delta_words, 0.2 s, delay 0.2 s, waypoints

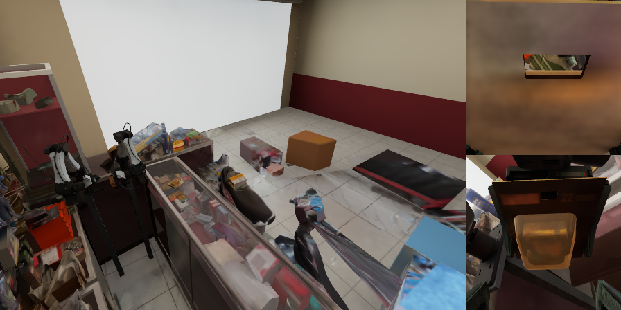R -881 885 1159, 62 29 73, 46 62 -64, 75. L -829 924 1221, -89 35 -29, -45 -64 62, 89. Camera 1142, 0 50 87, 100 0 0

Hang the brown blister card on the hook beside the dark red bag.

R right 3 up 2 tipaway 1 tipright 1 L left 3 up 7 near 2 tipnear 2 close 10
